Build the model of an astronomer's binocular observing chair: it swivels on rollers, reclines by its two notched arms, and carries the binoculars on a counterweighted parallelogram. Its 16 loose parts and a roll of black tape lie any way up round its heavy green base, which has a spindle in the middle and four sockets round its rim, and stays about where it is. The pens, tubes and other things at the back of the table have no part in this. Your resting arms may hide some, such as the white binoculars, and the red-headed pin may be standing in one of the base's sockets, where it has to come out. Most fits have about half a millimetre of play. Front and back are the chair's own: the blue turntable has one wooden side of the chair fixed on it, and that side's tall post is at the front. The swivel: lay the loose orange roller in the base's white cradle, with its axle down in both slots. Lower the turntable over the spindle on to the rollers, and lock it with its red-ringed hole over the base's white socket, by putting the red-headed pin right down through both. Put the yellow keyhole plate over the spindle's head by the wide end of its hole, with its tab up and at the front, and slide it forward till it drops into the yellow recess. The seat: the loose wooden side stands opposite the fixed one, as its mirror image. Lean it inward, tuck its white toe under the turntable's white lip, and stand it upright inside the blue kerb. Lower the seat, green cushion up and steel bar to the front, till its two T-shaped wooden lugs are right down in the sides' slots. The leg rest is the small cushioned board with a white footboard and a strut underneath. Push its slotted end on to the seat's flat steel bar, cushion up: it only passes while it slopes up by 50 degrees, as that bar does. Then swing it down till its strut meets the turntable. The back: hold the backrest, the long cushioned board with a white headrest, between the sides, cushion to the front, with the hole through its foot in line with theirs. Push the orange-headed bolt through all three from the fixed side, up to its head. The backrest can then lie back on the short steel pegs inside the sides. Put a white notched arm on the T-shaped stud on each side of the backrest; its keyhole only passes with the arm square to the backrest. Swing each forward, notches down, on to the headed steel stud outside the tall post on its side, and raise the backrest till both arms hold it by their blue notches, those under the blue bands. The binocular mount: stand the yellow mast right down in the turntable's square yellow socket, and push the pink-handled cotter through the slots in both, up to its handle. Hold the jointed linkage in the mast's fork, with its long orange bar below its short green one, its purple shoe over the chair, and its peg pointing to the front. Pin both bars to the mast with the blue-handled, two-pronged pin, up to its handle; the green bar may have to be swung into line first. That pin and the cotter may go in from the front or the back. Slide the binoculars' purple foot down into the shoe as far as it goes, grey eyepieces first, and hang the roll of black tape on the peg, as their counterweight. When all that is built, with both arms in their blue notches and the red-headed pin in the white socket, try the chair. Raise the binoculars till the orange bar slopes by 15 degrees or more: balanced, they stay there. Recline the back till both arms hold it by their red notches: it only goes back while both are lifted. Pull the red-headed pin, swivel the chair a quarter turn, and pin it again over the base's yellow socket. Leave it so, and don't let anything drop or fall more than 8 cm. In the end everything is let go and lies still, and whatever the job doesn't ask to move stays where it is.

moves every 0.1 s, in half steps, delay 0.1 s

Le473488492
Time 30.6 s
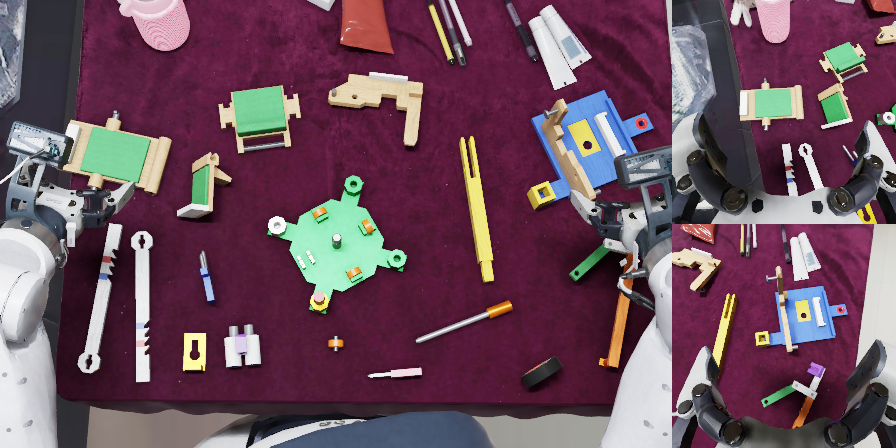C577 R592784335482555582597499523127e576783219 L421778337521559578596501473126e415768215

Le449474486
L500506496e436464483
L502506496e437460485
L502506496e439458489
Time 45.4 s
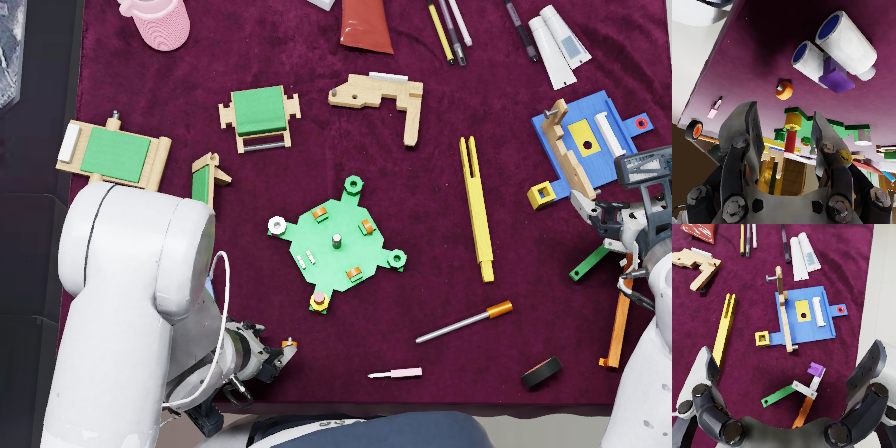C577 R592784335482555582597499523127e576783219 L478819283539591516433516572047e459684288

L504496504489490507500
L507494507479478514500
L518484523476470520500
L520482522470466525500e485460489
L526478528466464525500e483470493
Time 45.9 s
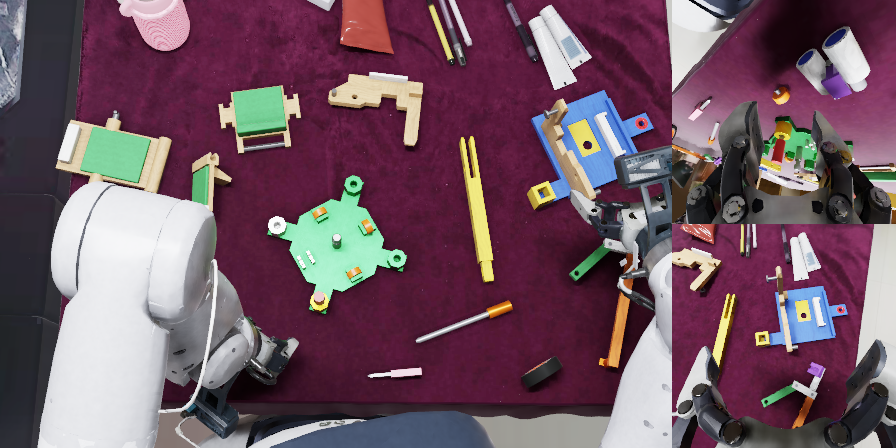C577 R592784335482555582597499523127e576783219 L478819283524597505419517556047e459680287

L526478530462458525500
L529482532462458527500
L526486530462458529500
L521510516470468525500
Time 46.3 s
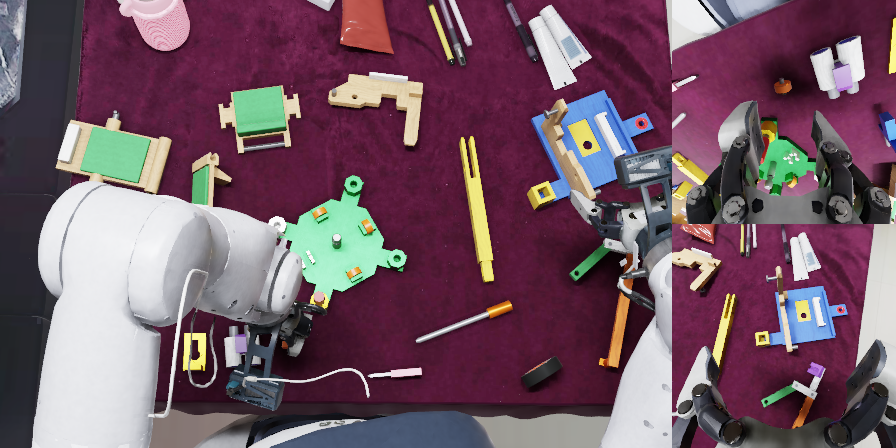C577 R592784335482555582597499523127e576783219 L481815287505598480403509524047e458678287

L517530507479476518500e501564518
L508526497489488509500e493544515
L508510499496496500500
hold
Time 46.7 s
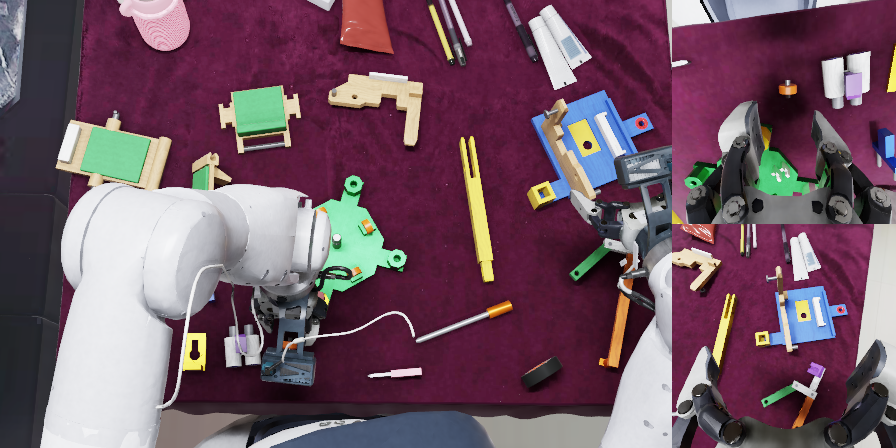C577 R592784335482555582597499523127e576783219 L483818288498595468400501509047e460687289

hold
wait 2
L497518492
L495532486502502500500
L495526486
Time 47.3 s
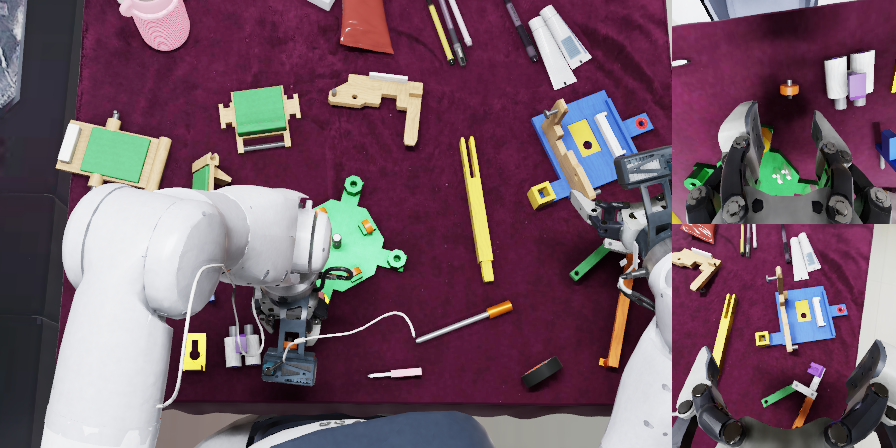C577 R592784335482555582597499523127e576783219 L483820288498595468400501509047e460688289

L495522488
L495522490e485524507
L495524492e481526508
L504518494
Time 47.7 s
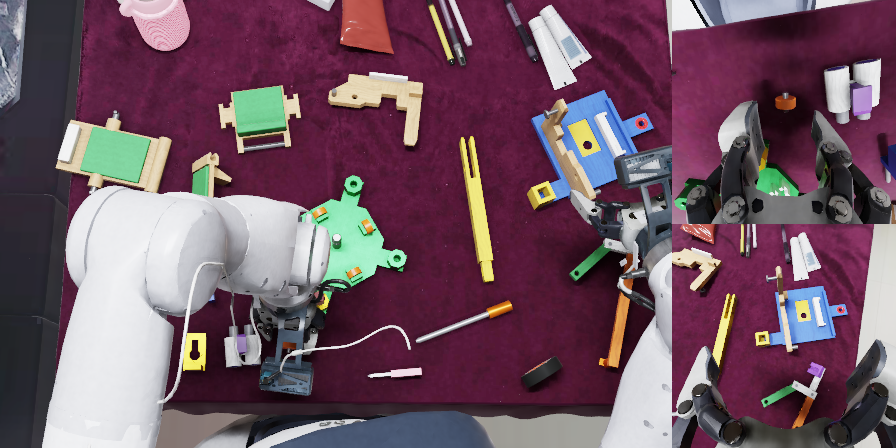C577 R592784335482555582597499523127e576783219 L482825286498595469401501510047e459692290

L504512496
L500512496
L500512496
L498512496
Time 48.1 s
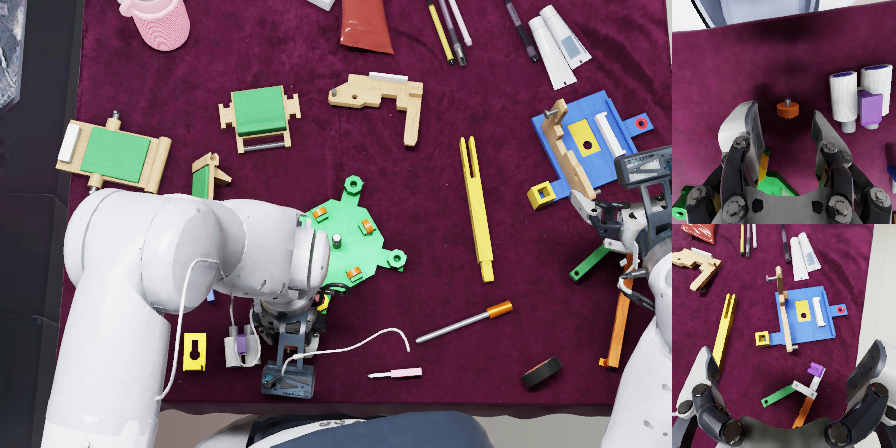C577 R592784335482555582597499523127e576783219 L483828285498595469401501510047e457695291

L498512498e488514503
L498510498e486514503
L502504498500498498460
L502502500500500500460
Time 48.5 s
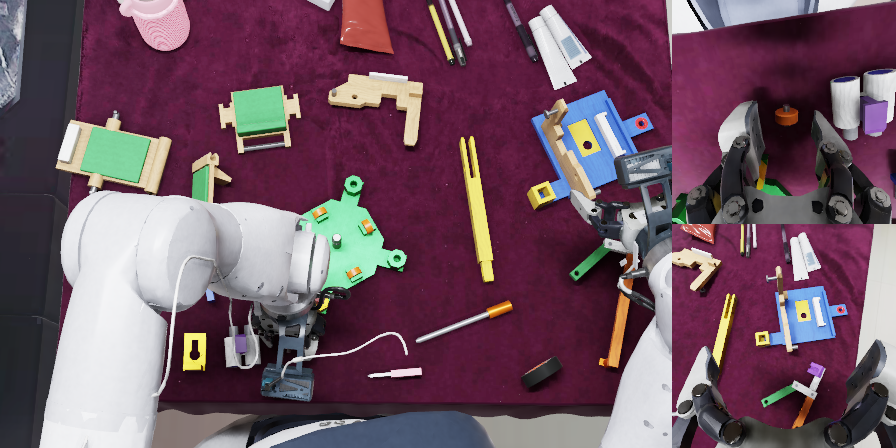C577 R592784335482555582597499523127e576783219 L483830284498595469401501510035e456697291

L500500500500500500466
L500500498500500500481
L500500498500500500481
L500500500500500500481
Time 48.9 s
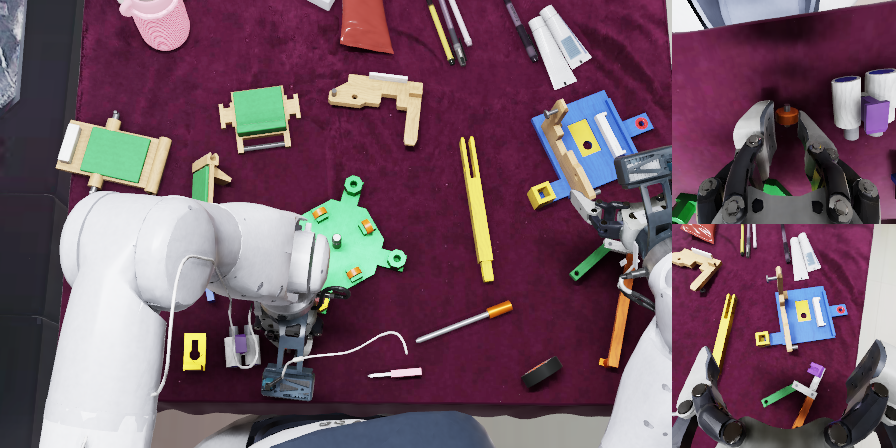C577 R592784335482555582597499523127e576783219 L483830284498595469401501510020e455696291

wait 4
L500472500500498500490
L500442502500496500490
L503424518502470500490
L506424530502448500490
L507430538500436498490
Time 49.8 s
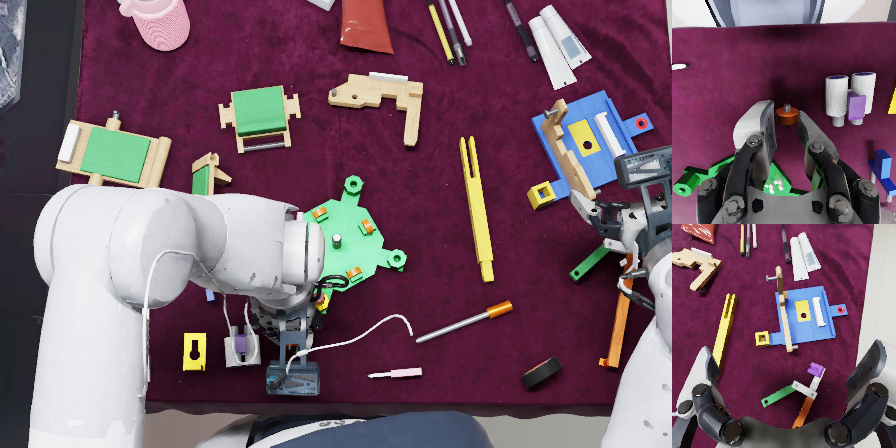C577 R592784335482555582597499523127e576783219 L483817286504595469401501490020e450688290

L509434539500432498490
L507440540502430500490
L507444538502432500490
L507456536500432498490
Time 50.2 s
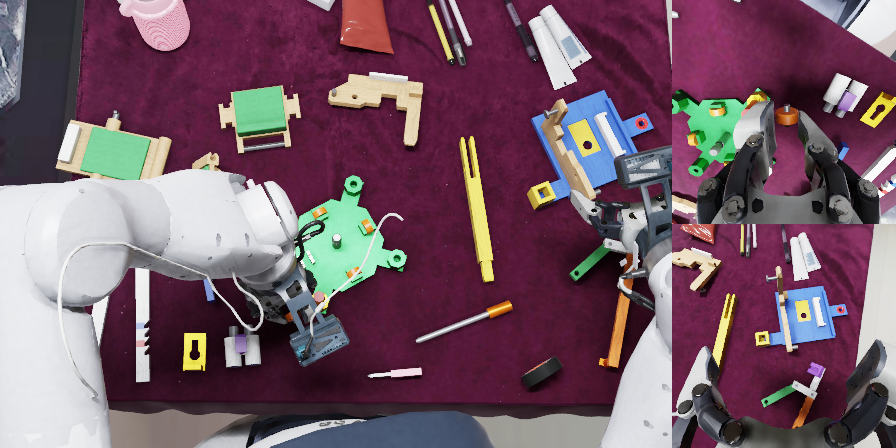C577 R592784335482555582597499523127e576783219 L485806293519595475418501442020e438680288

L507468538500432498490
L505484536500432500490
L505494536500432500490
L505510534500432500490
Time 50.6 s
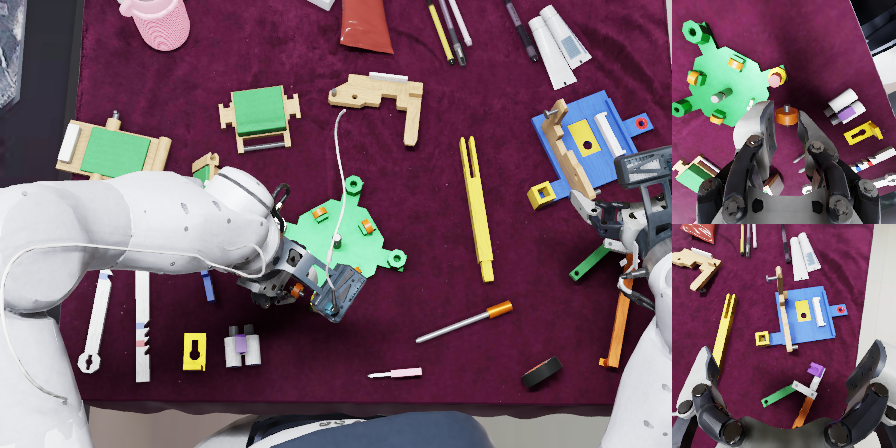C577 R592784335482555582597499523127e576783219 L487802300529595486452501413020e431678287

L505524534500430500490
L506538530500432500490
L506546530498432500490
L506552530498432498490
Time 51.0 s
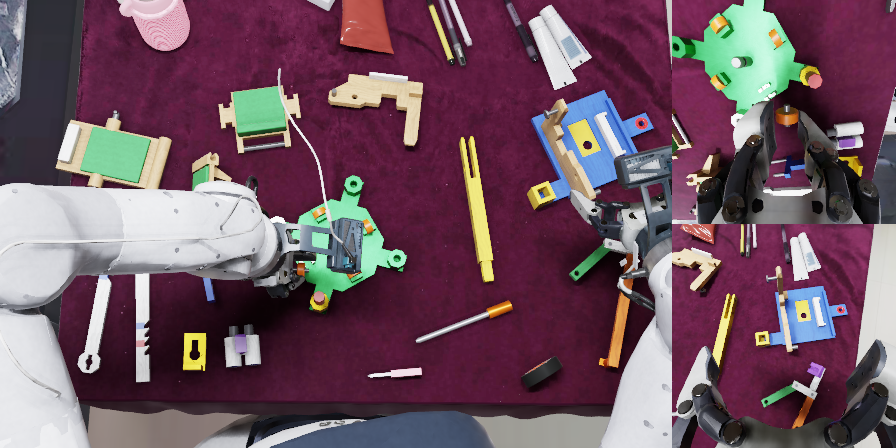C577 R592784335482555582597499523127e576783219 L488807308532595502501502400020e429682287

L505554534500430498490
L504564524498444500490
L505570518498458500490
L505544508500480500490
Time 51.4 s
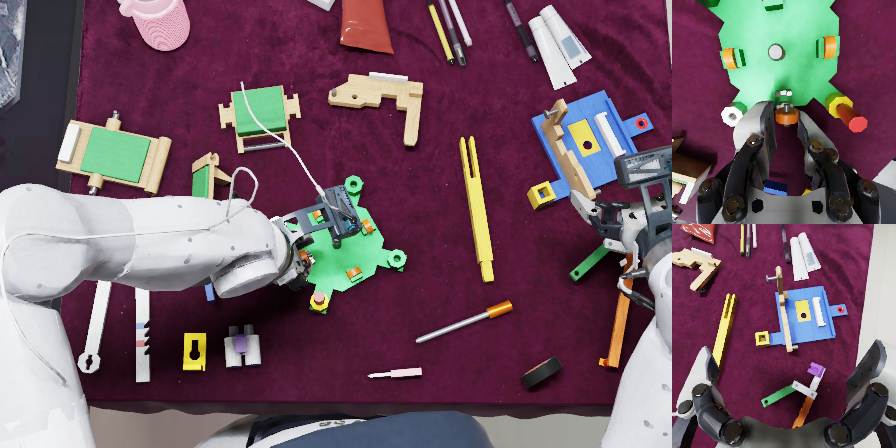C577 R592784335482555582597499523127e576783219 L489818314528595516544502410020e428693290

L504516500
L504500502
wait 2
L500500502
L498500504
hold
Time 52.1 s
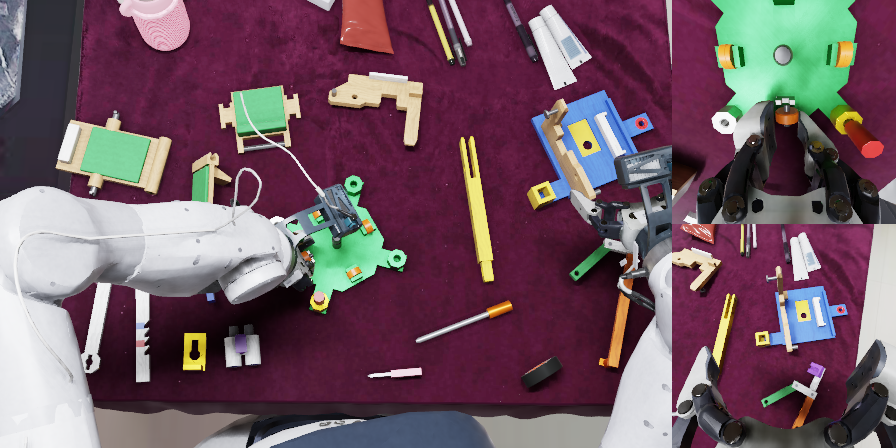C577 R592784335482555582597499523127e576783219 L489822315528595517549502413020e429698291

L498504500
L498506500
L498508500
L498508500
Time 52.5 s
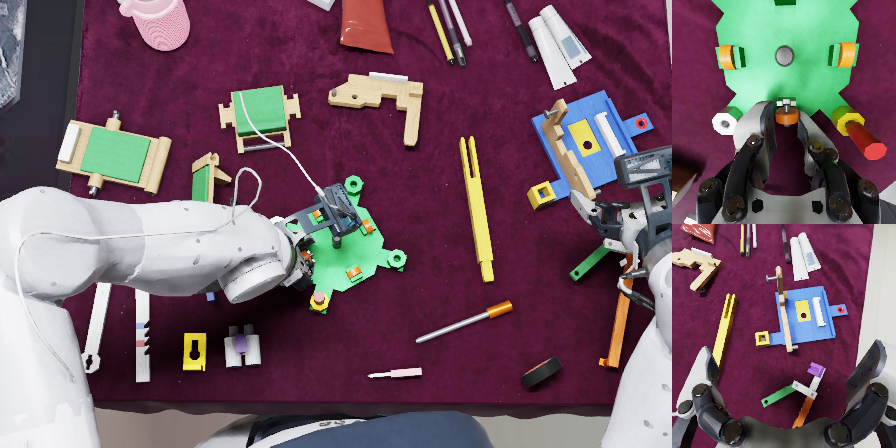C577 R592784335482555582597499523127e576783219 L489823315528594518549502413020e429698291

L498510498
L498510498
L498510498
L500500500
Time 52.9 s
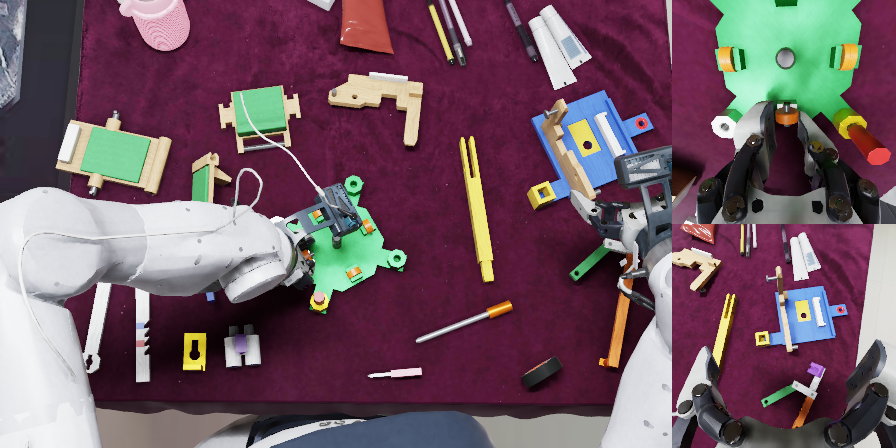C577 R592784335482555582597499523127e576783219 L490824315528594518549502413020e430699291

hold
L498498498
hold
L496494498
L494490496498502502490
L494490498
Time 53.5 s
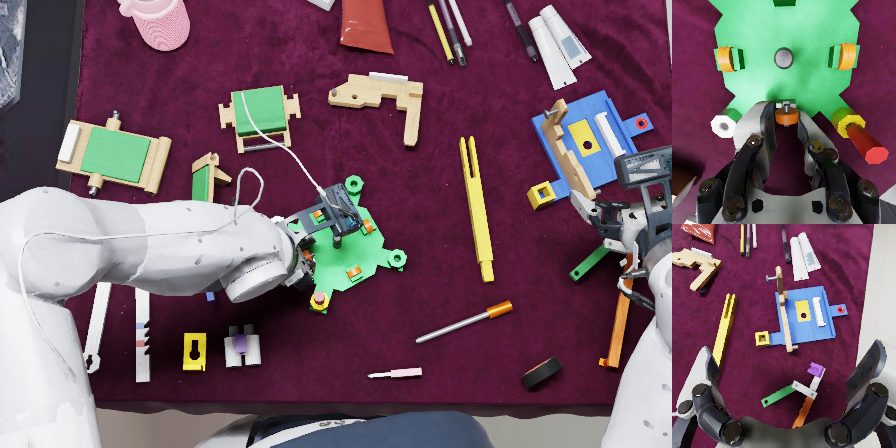C577 R592784335482555582597499523127e576783219 L490823315528595517548502412020e430699291

L496496500
L496500500
L496500500
L496500498
L496500500
L496500500
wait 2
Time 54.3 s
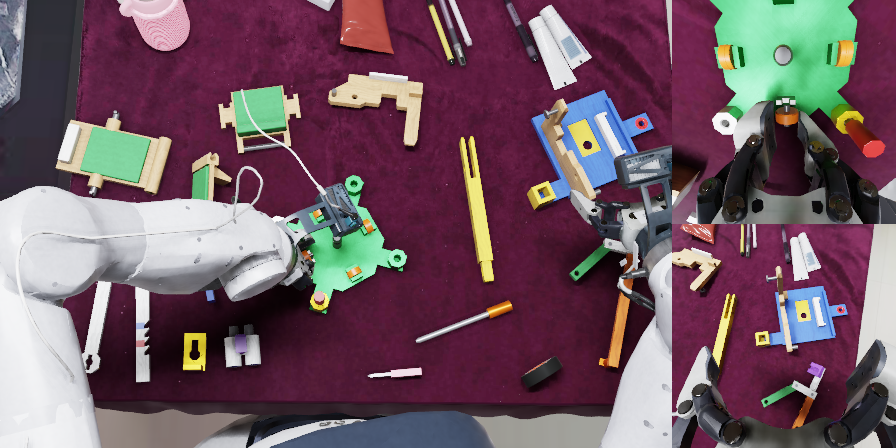C577 R592784335482555582597499523127e576783219 L489822315527595517548502412020e430698291

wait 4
L500502500
L500504500
L500506500
L500508500
L502510498
L502512498
